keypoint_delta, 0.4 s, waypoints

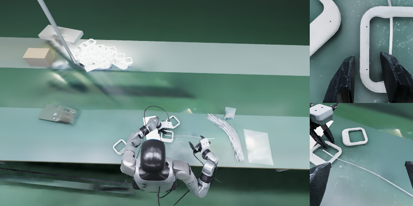R 281 1039 345, -38 38 84, 91 -1 42, 82. L 99 1179 458, 54 84 -8, -11 -2 -99, 25. Camera 1191, 1 86 51, 100 -1 0

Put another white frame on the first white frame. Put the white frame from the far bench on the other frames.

R487505534500521488497519493 L456468473507499509498499519
